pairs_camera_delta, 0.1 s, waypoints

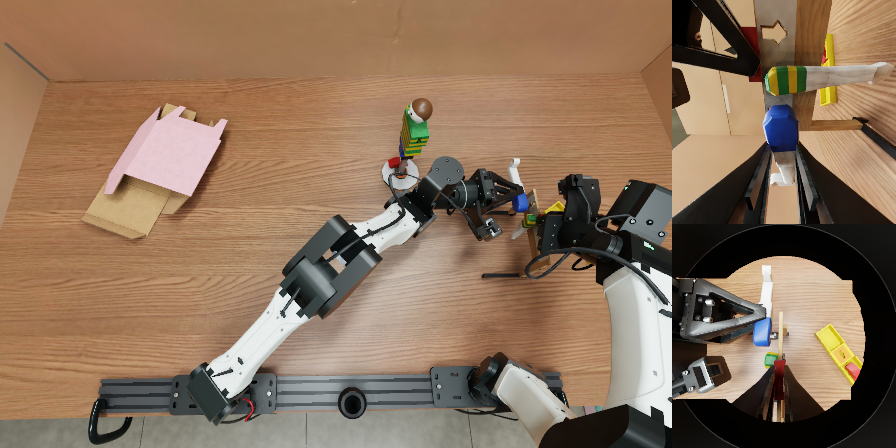R 391 -3 685, 0 -25 97, 100 0 0, 11. L 359 -63 739, 100 -4 6, -4 35 94, 25. Camera 784, 0 -35 -94

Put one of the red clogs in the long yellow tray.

R: position x=+0 y=+0 z=-1 rotation rx=-0.1 ry=+0.3 rz=+0.1 grip=-11 | L: position x=+2 y=-1 z=-1 rotation rx=+0.4 ry=-0.3 rz=-0.2 grip=-10
